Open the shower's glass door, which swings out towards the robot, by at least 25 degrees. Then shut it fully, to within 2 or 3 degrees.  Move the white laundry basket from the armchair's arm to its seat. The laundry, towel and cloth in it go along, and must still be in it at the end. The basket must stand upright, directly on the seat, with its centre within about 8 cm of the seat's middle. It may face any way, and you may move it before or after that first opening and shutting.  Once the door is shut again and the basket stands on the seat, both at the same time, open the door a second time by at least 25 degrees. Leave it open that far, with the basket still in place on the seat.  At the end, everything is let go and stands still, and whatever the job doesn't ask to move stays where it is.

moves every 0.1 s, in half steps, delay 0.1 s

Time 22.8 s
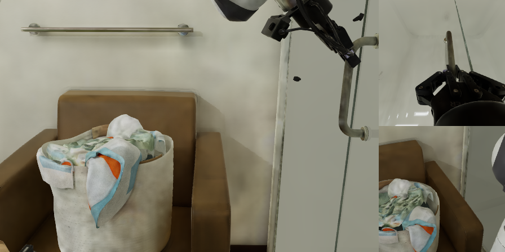C518 R587534464567574497503501600019e470462375

R471504497502496500481
R446504496502494500490
R411504491502490500490
R375504485500488500490
R341504478500486502490
R315506470500486502490
R297506462500486502490
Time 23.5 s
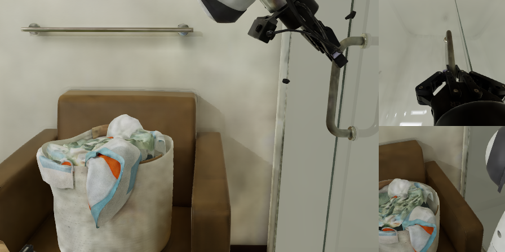C518 R578534463568573501498501600019e463457372

R287506453501486504490
R285506444501484504490
R286506435503484504490
R293508428503486504490
R302508424503486504490
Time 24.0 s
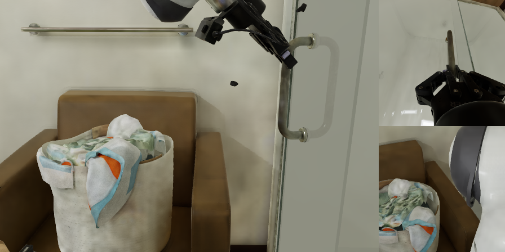C518 R549534457568573507487502599020e441447363

R316508421503488504490
R328508419503488504490
R348508421503488504490
R363508424503488504490
R386508434503488504490
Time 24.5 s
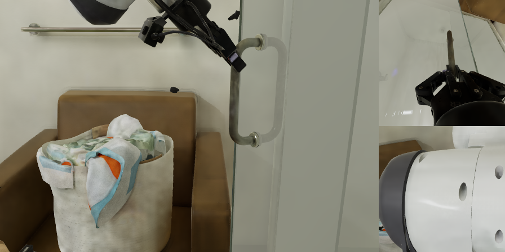C518 R522533446567573512481502598020e416444351

R405510441503490504490
R428510455503492504490
R448510465503494504490
R474510483
R493510495501498504490
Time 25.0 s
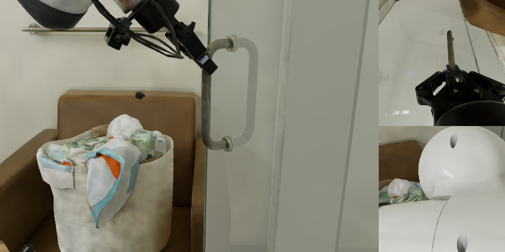C518 R509533439567573515476502597020e403447341

R525510514501502504490
R549510531501504504490
R585510551501508504490
R617510567501512504490
R647510578501514504490
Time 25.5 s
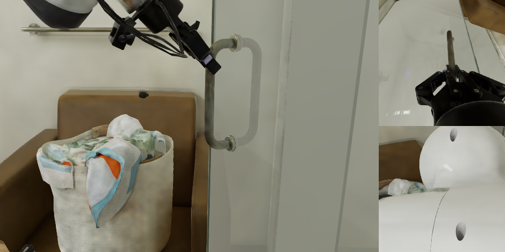C518 R513533441567573514478501598020e406446344

R669510584501514504490
R683508583501516504490
R692508579501518504490
R692508569498518502490
R691508561498518502490
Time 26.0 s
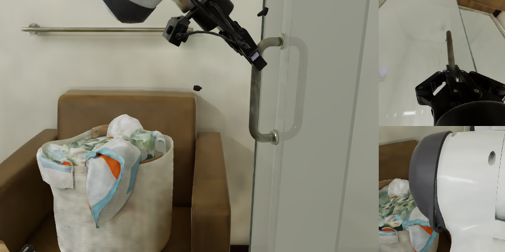C518 R539534454567573509487500599020e431445359

R682506548498516502490
R673506540498516502490
R654506529498514500490
R641504522498512500490
R621504515496510501490
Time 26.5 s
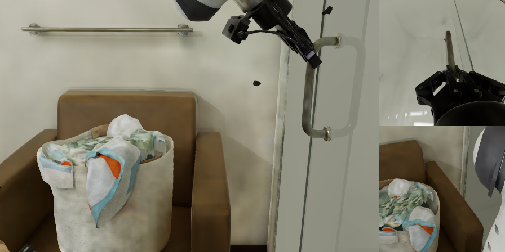C518 R568534462568574503497499600019e458453368

R604504511494508501490
R583504506494506501490
R568504503492504502490
R549504501492502502490
R535504499492500502490
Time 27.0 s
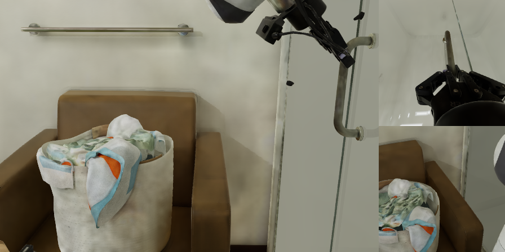C518 R585534464568573500504497600019e470461372

R522504500492498502490
R514504499492496502490
R514504499494496503490
R514504499494496503490
R514504499494496503490
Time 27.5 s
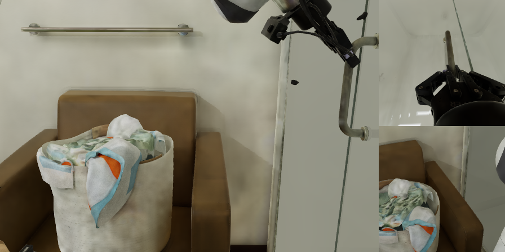C518 R587534464568573498505498600019e472462373

R514504499494496503490
R514504499496496503490
R514504499
R514504499
R514504499
R514504499
R514504499
R514504499
R514504499
R514504499
R506504499
R496504499
R471504497496494503490
R446504494496490503490
R411504491496488503490
R375504485496484503490
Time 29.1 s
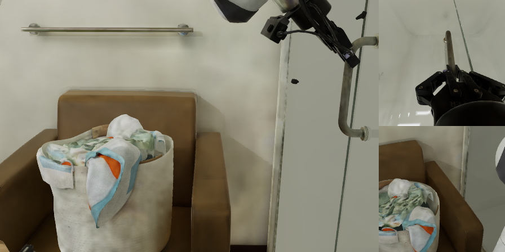C518 R587534464568573498504499600019e470462373

R339504478496482503490
R313504471498482502490
R291506461498482502490
R279506451501484504490
R275506442503486504490
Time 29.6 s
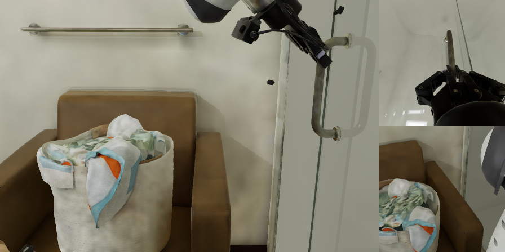C518 R569534462568573503493502600019e458453368

R277506433503486506490
R286506425503488504490
R295506421503488504490
R311506418502488502490
R325508418502488502490
